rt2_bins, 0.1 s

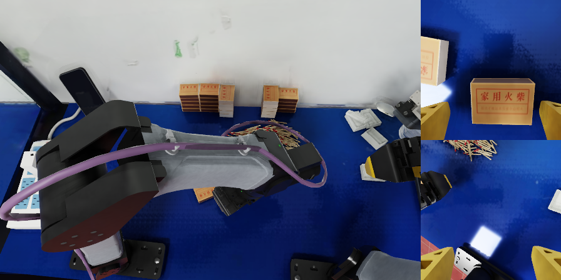R 192 -269 157, 11 49 -86, 28 -85 -45, 64. L 169 -20 21, 17 18 -97, 64 -77 -3, 75. Camera -12 -13 619, 45 11 -89, 11 -99 -7

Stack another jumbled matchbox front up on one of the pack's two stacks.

0 128 128 128 128 128 128 78 128 128 129 128 128 128 55
